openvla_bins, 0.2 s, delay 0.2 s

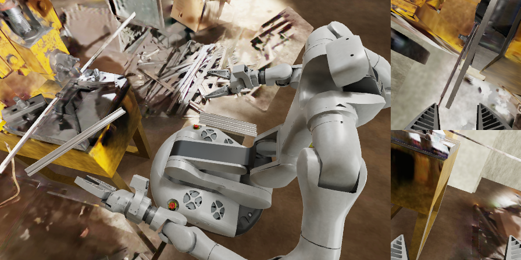R 61 -219 1000, -90 2 44, 12 -95 28, 119. L -374 170 701, -90 -42 9, 3 15 99, 47. Camera 656, 0 -57 -82

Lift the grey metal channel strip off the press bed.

128 128 128 128 128 128 253 102 122 126 96 127 123 101
